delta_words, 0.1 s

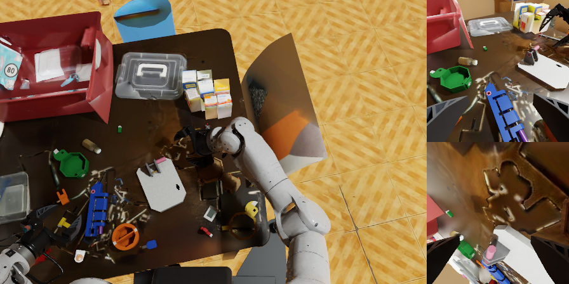R -120 1114 425, -68 73 10, 51 57 -65, 89. L -451 1017 191, 32 58 75, 93 -2 -38, 90. Camera 1194, -1 92 38, 100 1 0

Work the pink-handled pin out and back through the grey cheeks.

R left 43 down 2 near 22 tipnear 10 cw 3 tipleft 9
